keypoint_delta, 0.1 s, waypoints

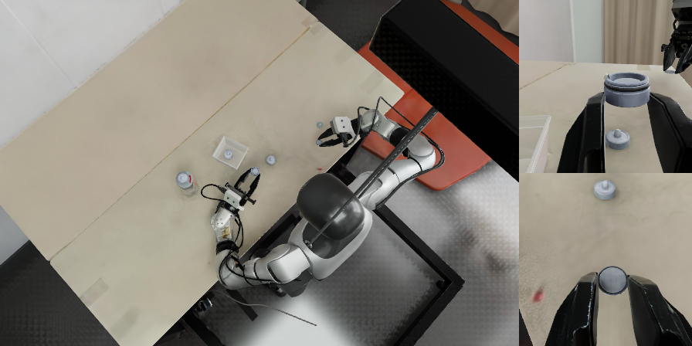R 198 1324 489, -83 52 -19, -21 1 98, 18. L -13 1301 376, 56 -20 81, 82 -1 -57, 25. Camera 1392, 0 96 28, 100 0 0

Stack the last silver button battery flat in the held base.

R477490488496501516504501481 L500499500479501514521500485
